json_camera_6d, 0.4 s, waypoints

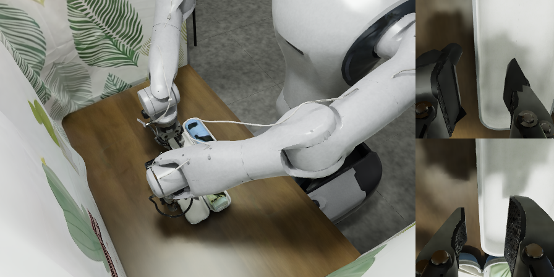R -121 21 990, 5 55 83, 85 -46 26, 29. L -89 186 876, -3 41 91, 87 -43 23, 28. Camera 873, -1 -57 -82
{"right": {"position": [-0.121, 0.021, 0.990], "rotation": [-0.526, -0.692, 0.494, 0.849, -0.461, 0.258], "gripper": 0.029}, "left": {"position": [-0.089, 0.186, 0.876], "rotation": [-0.485, -0.802, 0.348, 0.874, -0.429, 0.228], "gripper": 0.028}}

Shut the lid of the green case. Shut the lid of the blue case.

{"right": {"position": [-0.115, 0.040, 1.023], "rotation": [-0.527, -0.692, 0.493, 0.848, -0.465, 0.254], "gripper": 0.028}, "left": {"position": [-0.083, 0.205, 0.906], "rotation": [-0.489, -0.799, 0.350, 0.872, -0.433, 0.228], "gripper": 0.028}}
